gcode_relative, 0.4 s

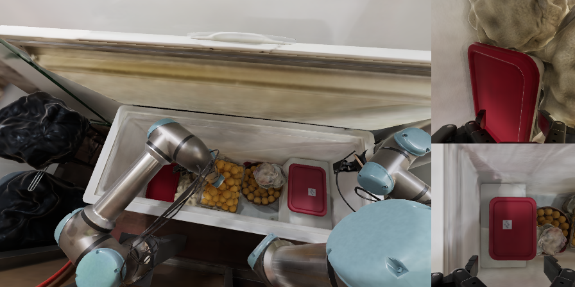R 427 -486 660, -4 1 -100, 2 100 1, 88. L 431 334 189, -32 72 -62, 9 -63 -77, 74. Camera 182 -47 1456, 36 12 -92, 15 -99 -7

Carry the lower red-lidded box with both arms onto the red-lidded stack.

T2 G91 G1 X-0.6 Y0.9 Z-4.1 A0.1 B-0.1 C0.0 S73.6
